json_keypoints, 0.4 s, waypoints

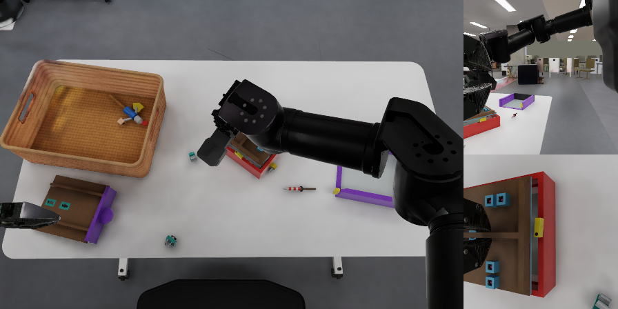R 550 -69 82, 28 -20 -94, 61 79 1, 8. L 267 297 289, 7 -99 -14, -3 14 -99, 18. Camera 146 -6 872, 39 -1 -92, 2 -100 2
{"right": {"points": [516.8, -44.2, 194.5, 541.5, -79.7, 81.7, 558.6, -57.5, 81.9]}, "left": {"points": [258.1, 415.9, 305.9, 266.3, 300.0, 270.4, 267.4, 294.8, 307.8]}}

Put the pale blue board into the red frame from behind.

{"right": {"points": [516.7, -45.8, 195.8, 543.7, -78.6, 83.1, 555.9, -62.7, 83.2]}, "left": {"points": [258.7, 415.8, 305.5, 266.2, 299.8, 270.0, 267.3, 294.6, 308.3]}}
